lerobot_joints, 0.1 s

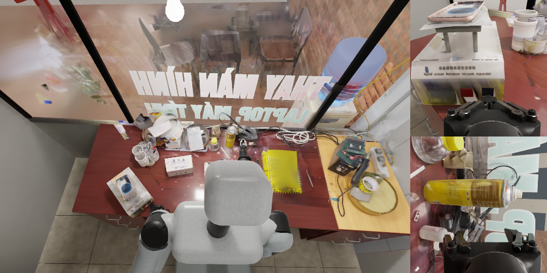R joints 114 -83 -159 102 -89 -14 -28, 607 -186 171, 94 -5 -35, 35 2 94, 71. L joints 110 -69 -23 -113 -34 -10 -51, 222 401 37, 62 59 -51, 69 -73 0, 0. Camera -120 22 1423, 52 3 -86, 2 -100 -2
{"right_j1.pos": 113.8, "right_j2.pos": -83.5, "right_j3.pos": -159.3, "right_j4.pos": 102.2, "right_j5.pos": -89.0, "right_j6.pos": -14.3, "right_j7.pos": -28.4, "right_grip.pos": 80, "left_j1.pos": 110.4, "left_j2.pos": -68.8, "left_j3.pos": -22.9, "left_j4.pos": -113.1, "left_j5.pos": -34.2, "left_j6.pos": -9.8, "left_j7.pos": -51.4, "left_grip.pos": 0}

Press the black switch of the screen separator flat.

{"right_j1.pos": 113.8, "right_j2.pos": -83.5, "right_j3.pos": -159.3, "right_j4.pos": 102.2, "right_j5.pos": -89.0, "right_j6.pos": -14.3, "right_j7.pos": -28.4, "right_grip.pos": 80, "left_j1.pos": 109.9, "left_j2.pos": -68.5, "left_j3.pos": -23.3, "left_j4.pos": -112.9, "left_j5.pos": -34.4, "left_j6.pos": -9.7, "left_j7.pos": -51.1, "left_grip.pos": 0}
